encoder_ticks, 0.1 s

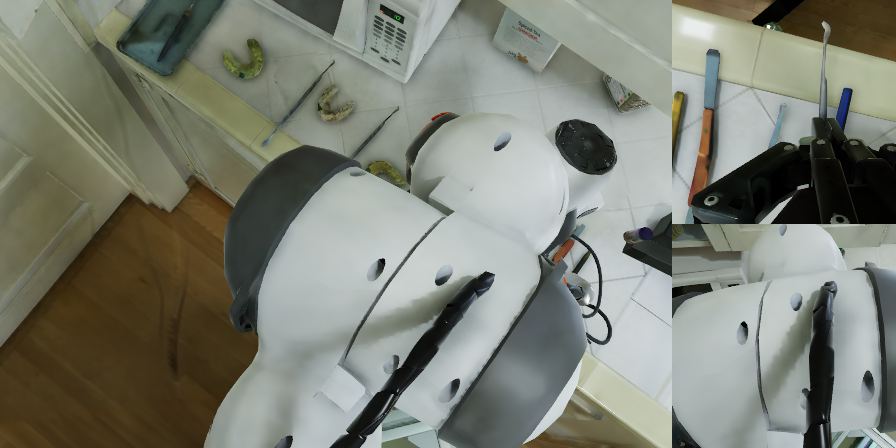R joints -37 26 -14 -137 15 153 -27, 260 -359 64, -11 13 -99, 61 79 3, 5. Camera 109 -94 1107, 23 -5 -97, -23 -97 0
1623,2346,1892,487,2213,3788,1744,5

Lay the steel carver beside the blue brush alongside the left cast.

1631,2169,1895,286,2138,3882,1595,0
